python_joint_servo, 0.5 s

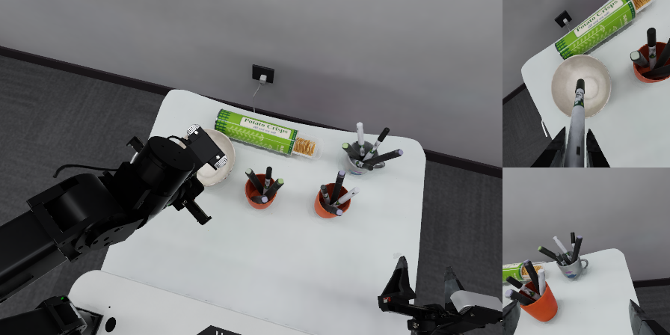R joints 4 3 0 -7 -1 13, 241 -287 203, 98 8 -20, 3 -97 -23, 88. L joints -33 75 60 -39 -16 10, 311 151 239, 58 -8 -81, -53 -79 -30, 16. Camera 154 0 780, 32 7 -94, 22 -98 0
right.servo_j([0.068, 0.045, -0.002, -0.121, -0.019, 0.222])
right.gripper.move(0.088)
left.servo_j([-0.572, 1.306, 1.044, -0.681, -0.285, 0.170])
left.gripper.move(0.016)

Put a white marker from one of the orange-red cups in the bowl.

left.servo_j([-0.522, 1.326, 0.766, -0.265, -0.366, -0.045])
left.gripper.move(0.001)
